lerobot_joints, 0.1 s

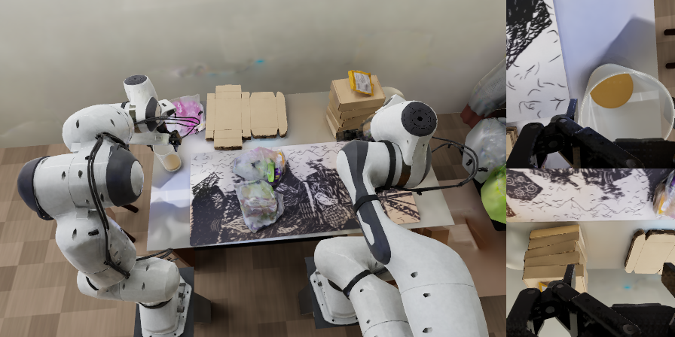R joints -5 -63 -5 -162 -2 126 -10, 344 -353 384, 46 0 -89, -1 100 -1, 88. L joints -9 10 8 -127 -2 129 5, 509 297 132, -14 1 -99, 11 99 -1, 88. Camera -137 -19 1165, 46 -2 -89, -8 -100 -2
{"right_j1.pos": -4.7, "right_j2.pos": -63.2, "right_j3.pos": -4.9, "right_j4.pos": -161.5, "right_j5.pos": -1.6, "right_j6.pos": 126.0, "right_j7.pos": -9.7, "right_grip.pos": 100, "left_j1.pos": -9.2, "left_j2.pos": 10.4, "left_j3.pos": 8.1, "left_j4.pos": -127.0, "left_j5.pos": -2.1, "left_j6.pos": 129.3, "left_j7.pos": 5.0, "left_grip.pos": 100}

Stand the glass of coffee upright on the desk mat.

{"right_j1.pos": -4.7, "right_j2.pos": -63.2, "right_j3.pos": -4.9, "right_j4.pos": -161.5, "right_j5.pos": -1.6, "right_j6.pos": 126.0, "right_j7.pos": -9.7, "right_grip.pos": 100, "left_j1.pos": -9.4, "left_j2.pos": 10.4, "left_j3.pos": 8.1, "left_j4.pos": -126.9, "left_j5.pos": -1.3, "left_j6.pos": 129.4, "left_j7.pos": 4.9, "left_grip.pos": 55}
